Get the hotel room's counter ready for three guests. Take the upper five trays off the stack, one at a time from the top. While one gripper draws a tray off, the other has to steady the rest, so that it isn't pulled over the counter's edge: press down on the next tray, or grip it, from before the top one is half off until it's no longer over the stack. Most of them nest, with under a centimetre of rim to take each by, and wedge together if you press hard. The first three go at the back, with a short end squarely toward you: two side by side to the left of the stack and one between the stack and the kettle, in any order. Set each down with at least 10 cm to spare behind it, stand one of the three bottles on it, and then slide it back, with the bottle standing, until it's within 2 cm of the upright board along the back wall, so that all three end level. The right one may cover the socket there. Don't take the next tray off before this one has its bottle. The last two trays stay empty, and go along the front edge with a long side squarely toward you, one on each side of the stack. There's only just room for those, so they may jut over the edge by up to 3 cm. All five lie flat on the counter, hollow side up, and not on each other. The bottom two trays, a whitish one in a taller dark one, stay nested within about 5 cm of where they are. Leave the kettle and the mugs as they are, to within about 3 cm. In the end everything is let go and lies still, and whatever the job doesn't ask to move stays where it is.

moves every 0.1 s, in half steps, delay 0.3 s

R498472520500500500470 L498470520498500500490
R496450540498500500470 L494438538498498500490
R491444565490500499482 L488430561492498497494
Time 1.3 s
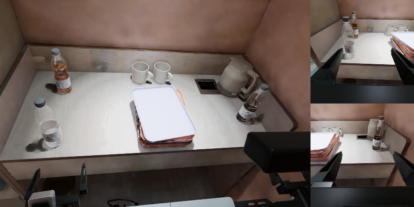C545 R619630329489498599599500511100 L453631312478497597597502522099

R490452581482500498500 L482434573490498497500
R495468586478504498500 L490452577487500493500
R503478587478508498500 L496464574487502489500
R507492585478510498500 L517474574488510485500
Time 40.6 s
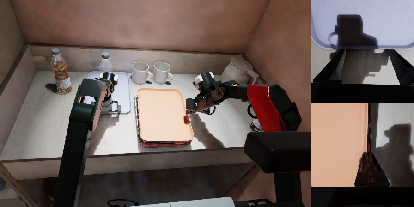C545 R556660400470589534595529510002 L467679400495593535599500515089

L493496507
L495496508
L497496506
L498498504
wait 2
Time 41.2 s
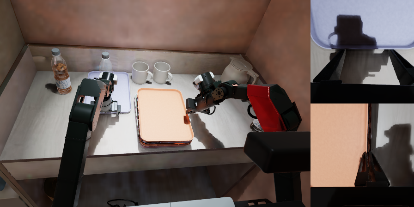C545 R556660400470589534595529510002 L466679401495593536599500515089

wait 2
L501472490500490498500
L502444478502480496500
L504448482504486498500
L515450473504486498500
L518454460498478496500
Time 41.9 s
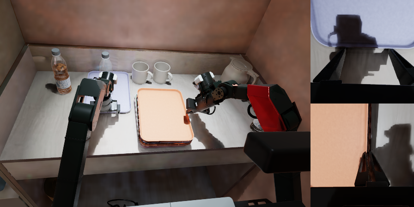C545 R556660400470589534595529510002 L465675400493593537597498523089

L525454452496480496500
L535450455502480496500
L541454450503476494500
L539474452498484496500
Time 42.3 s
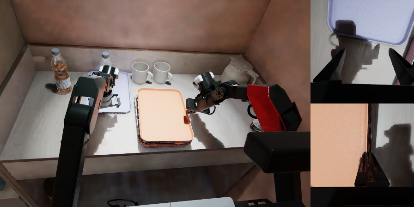C545 R556660400470589534595529510002 L467664396489591539593495537089

L541478452498486498500
L546476448498480496500
R500480500500500502499 L554478441498480496500
R500460500499500506499 L556474443500480498500
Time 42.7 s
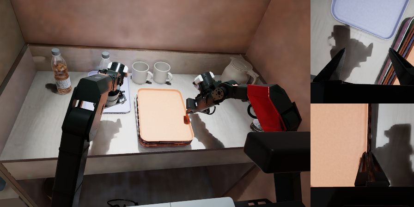C545 R556660400470589534595529510002 L473655390486590542585490551089

R484458494497502506499 L554476441498480498500
R467458493502504504499 L554478443498482496500
R446466492506506505499 L554474445500482496500
R435480483504504502499 L552474447500480498500
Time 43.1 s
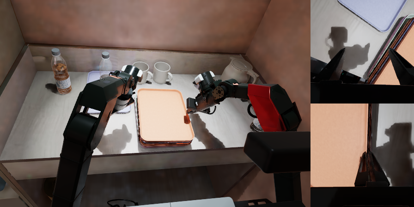C545 R556658399470590531595529508002 L482650381481590540574486565089

R453490485 L536486461498490500500
R459494488500500502499 L532490467498494500500
R463492490500504502499 L528490467498488500500
R462488494 L530488467500490500500
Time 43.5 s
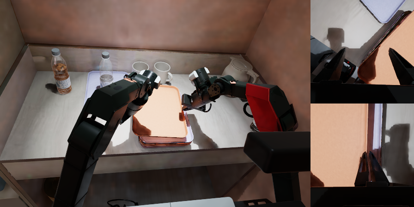C545 R547655397470589535595530506002 L491645373479589540565483574089

R467490491 L525492472498494500500
R473492491502502502499 L517496474498496500500
R477490494 L514496477498496500500
R479488494 L514496477496496502500
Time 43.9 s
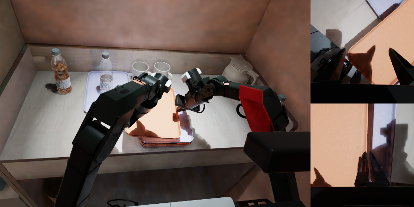C545 R542655396470589535595530503002 L495643369477589539558480579089

R480488496 L512496479496496502500
R482488496502502502499 L514498481
R482488496 L512502481498498502500
R482490496 L510502483
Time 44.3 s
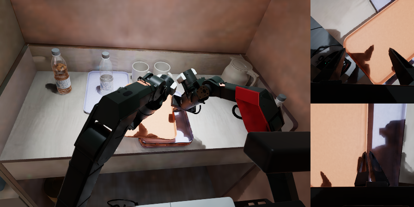C545 R539655395471589535595530502002 L498640367476589539554479581089

R488490497 L505502486
R494490499 L503502488
R498488500 L501504490
R498486500 L501506490
